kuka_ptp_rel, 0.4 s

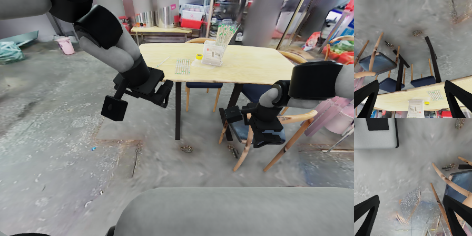R joints -83 72 -88 -134 11 52 -56, 356 -193 82, 2 -2 -100, 100 -2 2, 89. L joints -86 75 -65 -128 -50 -62 -37, 377 127 209, 30 -17 -94, 47 88 -1, 90. Torso joints 480. Base. Camera 64 58 458, 69 -1 -72, 0 -100 0

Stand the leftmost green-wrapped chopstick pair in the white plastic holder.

R: GRIP(88.9)
L: GRIP(89.2)
SET_base({forward 19.5, left 0.0, turn_left 0.00})
